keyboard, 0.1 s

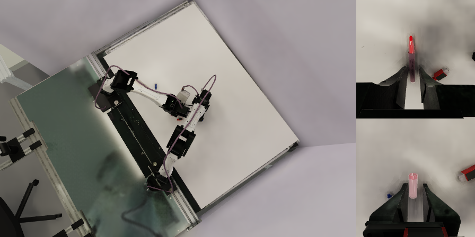R 105 1305 240, 1 100 2, -94 1 35, 26. L -22 1302 285, 20 95 26, 81 -1 -58, 27. Camera 1318, 0 98 18, 100 0 0

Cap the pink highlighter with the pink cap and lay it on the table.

R> x26 L> a1 x27
